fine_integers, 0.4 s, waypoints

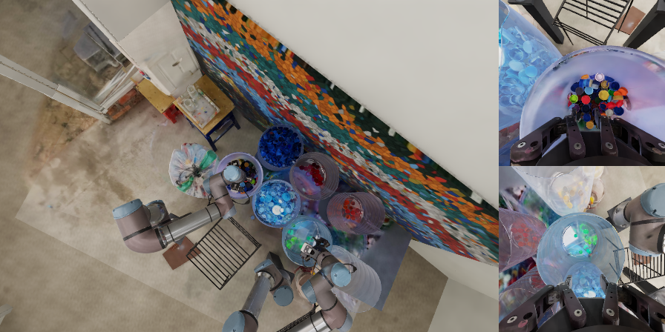R 346 -347 373, 9 20 -98, -86 52 3, 61. L 505 113 203, 3 -15 -99, -20 97 -15, 41. Camera 476 56 1569, 8 4 -100, 43 -90 0
34556,-34673,37300,-14514,25790,1914,6128,50475,11321,20316,-3215,30988,-2399,4107

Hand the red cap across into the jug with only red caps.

39718,-21990,37385,-15879,22596,4810,6077,50500,10110,7533,-3236,31249,-27,4103
